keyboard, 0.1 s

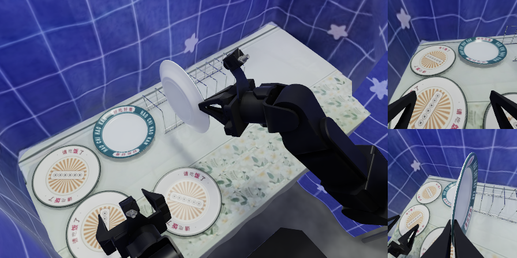R 22 442 325, -81 46 36, 51 24 83, 3. L -151 596 170, -57 36 74, 81 10 58, 99. Camera 707, 0 85 52, 100 0 0

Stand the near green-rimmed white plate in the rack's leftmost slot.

R> a6 f6 w5 x3 L> d10 f2 s1 k2 e1 j3
